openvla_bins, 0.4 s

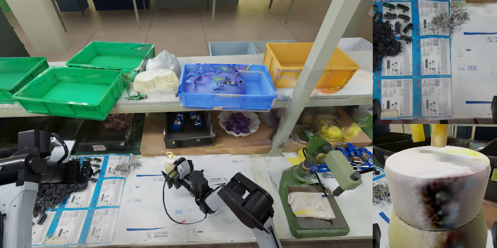R -65 199 904, -67 -44 60, 74 -49 46, 98. L -369 163 651, 0 26 96, 100 -3 1, 98. Camera 890, -3 -70 -71

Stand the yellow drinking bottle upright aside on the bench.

128 128 128 128 128 128 255 128 128 128 128 128 128 255
